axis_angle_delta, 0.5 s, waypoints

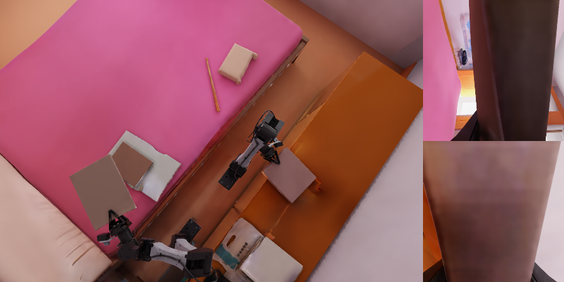R -157 -425 362, -98 15 -15, -15 3 99, 47. L 326 274 653, 94 -32 4, -4 2 100, 21. Camera 56 -87 1728, 12 -15 -98, -79 -62 0

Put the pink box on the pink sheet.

right position: 3.7 -6.3 5.6; rotation: 0.04 0.19 0.98 13.4; gripper: 0.4
left position: 0.0 0.0 0.0; gripper: 0.0
